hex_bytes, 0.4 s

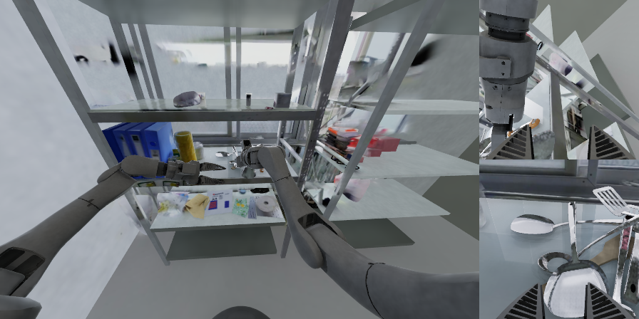R 8 426 728, -20 53 82, 97 0 23, 43. L -81 388 518, 85 39 37, -3 72 -70, 57. Base. Camera 541, 0 50 87, 100 -1 0

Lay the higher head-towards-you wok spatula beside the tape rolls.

800800800800800800A178008008007FE8088018408EC8637EA
